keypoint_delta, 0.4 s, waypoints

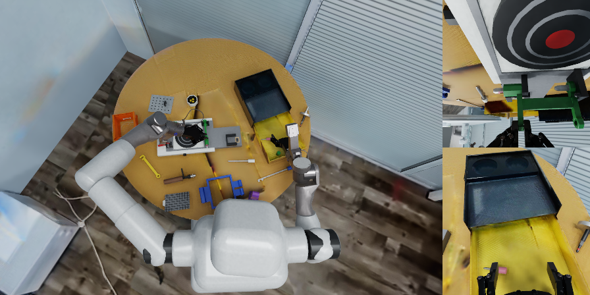R 278 1130 430, -13 61 78, 98 -1 17, 70. L -76 1127 425, 71 70 7, -9 -1 100, 8. Camera 1227, 0 95 31, 100 0 0

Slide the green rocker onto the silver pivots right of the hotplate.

L513493500485515493484514508
